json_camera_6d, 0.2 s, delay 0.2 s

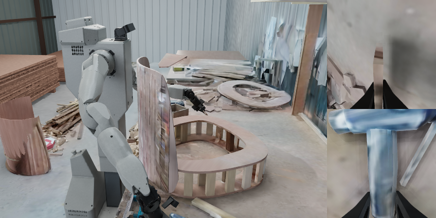R -6 489 1162, 27 81 52, 59 28 -75, 31. L 323 21 2301, 59 65 47, -75 66 2, 9. Camera 881, 0 -94 -34
{"right": {"position": [-0.006, 0.489, 1.162], "rotation": [0.757, -0.512, 0.407, 0.595, 0.280, -0.754], "gripper": 0.031}, "left": {"position": [0.323, 0.021, 2.301], "rotation": [0.296, 0.369, -0.881, -0.751, 0.660, 0.024], "gripper": 0.009}}

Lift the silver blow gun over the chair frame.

{"right": {"position": [-0.006, 0.489, 1.162], "rotation": [0.757, -0.511, 0.407, 0.595, 0.280, -0.754], "gripper": 0.000}, "left": {"position": [0.309, 0.046, 2.272], "rotation": [0.232, 0.347, -0.909, -0.721, 0.688, 0.079], "gripper": 0.000}}
